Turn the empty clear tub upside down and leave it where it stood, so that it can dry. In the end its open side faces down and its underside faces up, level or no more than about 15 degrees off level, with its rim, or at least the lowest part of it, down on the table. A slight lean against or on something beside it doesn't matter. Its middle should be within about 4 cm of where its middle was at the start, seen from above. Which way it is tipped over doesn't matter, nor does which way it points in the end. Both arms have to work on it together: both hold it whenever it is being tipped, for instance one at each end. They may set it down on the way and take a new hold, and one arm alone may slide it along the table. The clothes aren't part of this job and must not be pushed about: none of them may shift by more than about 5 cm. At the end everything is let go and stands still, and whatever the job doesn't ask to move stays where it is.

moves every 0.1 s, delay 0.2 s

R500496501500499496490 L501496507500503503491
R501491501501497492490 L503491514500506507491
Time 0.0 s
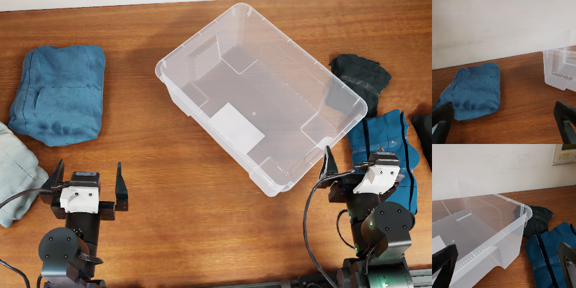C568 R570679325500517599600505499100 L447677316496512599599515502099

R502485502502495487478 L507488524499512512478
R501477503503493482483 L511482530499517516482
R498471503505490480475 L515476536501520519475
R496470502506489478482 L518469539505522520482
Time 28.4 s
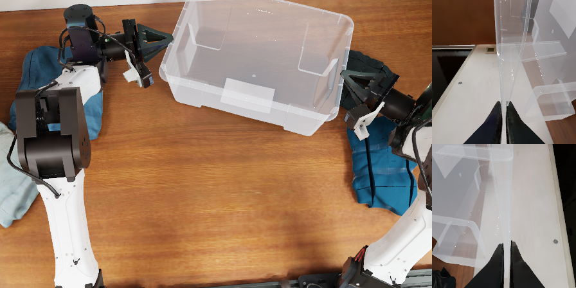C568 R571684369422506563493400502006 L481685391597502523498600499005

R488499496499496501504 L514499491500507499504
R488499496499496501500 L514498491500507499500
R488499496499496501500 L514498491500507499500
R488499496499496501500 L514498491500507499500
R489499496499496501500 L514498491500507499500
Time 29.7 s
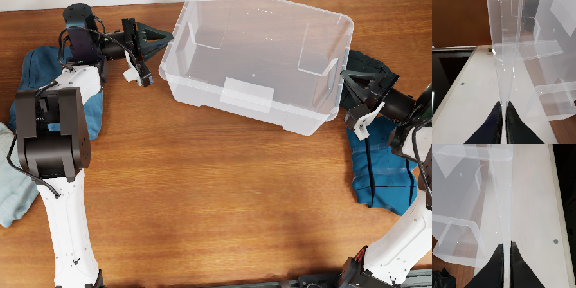C568 R571684369422506563494400502006 L481684391597502522498600502005

R486444500487488514500 L519441479481507494500
R484441499486487515500 L520440478478508494500
R482447497483486515500 L522446476475509494500
R479458496480486515500 L522459477474510494500
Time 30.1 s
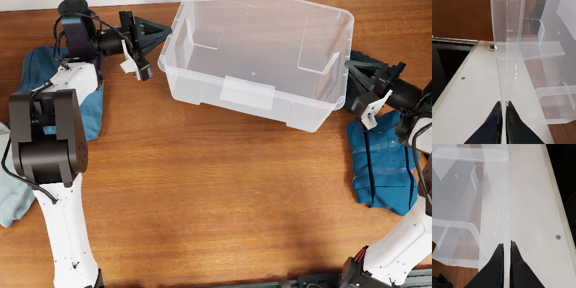C568 R572674372420505560506401515006 L481673390597502525502599485005

R477462496481485515500 L522466479474510493500
R475463496482486514500 L521464481476510492500
R473463496481486514500 L519465482474509491500
R471467495479487514500 L518466484472508490500
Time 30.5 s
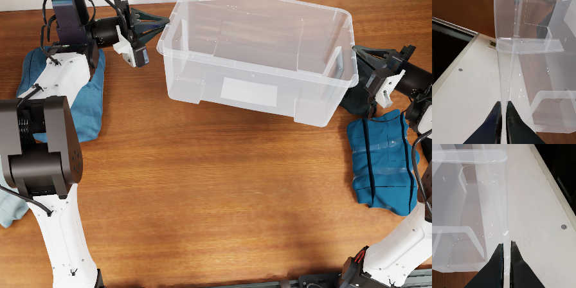C568 R573668375418505558521410537007 L481666388596505527506592460006

R470467495479487515500 L517467485471507490500
R469468494482488514500 L517469487473507491500
R469469493483488513500 L518470488476507491500
R470473491489488509500 L519475488483508493500
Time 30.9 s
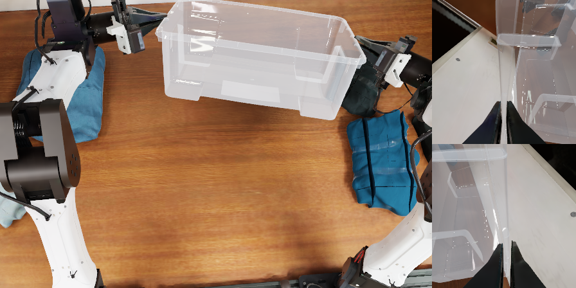C568 R572664378418505556534424556007 L480662387596505528514578439007

R472475490495488506504 L520481488487508494504
R472477489499488503500 L521482487492509496500
R472477489501488502500 L521483487495509497500
R472476489504488501500 L521483487497509497500
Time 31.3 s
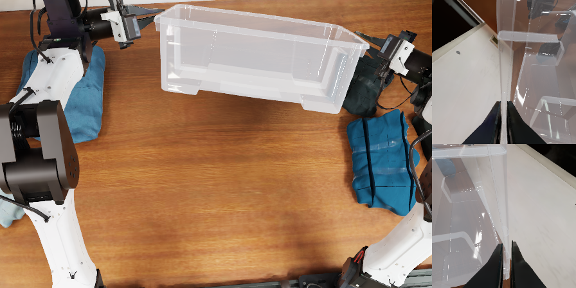C568 R572664379417506556539435564008 L479660387596505529518569429007

R472475489506488501500 L521481487500509497500
R472475489506488501500 L521482487499509498500
R472477488505488501500 L521484487498509498500
R473479488504488501500 L521485487499509498500
